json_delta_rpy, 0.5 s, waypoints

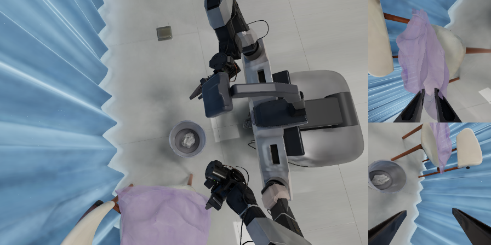R 267 -86 598, 76 37 -54, 51 17 84, 78. L 268 353 554, 54 63 -57, -46 -35 -82, 17. Camera 340 125 1298, -2 -15 -99, -99 10 0

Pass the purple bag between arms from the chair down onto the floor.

{"right": {"position": {"x": 0.1, "y": 0.1, "z": 0.1}}, "left": {"position": {"x": 4.4, "y": -8.4, "z": 49.3}, "rotation": {"roll": -0.6, "pitch": 0.7, "yaw": -18.8}, "grip": 0.00}}
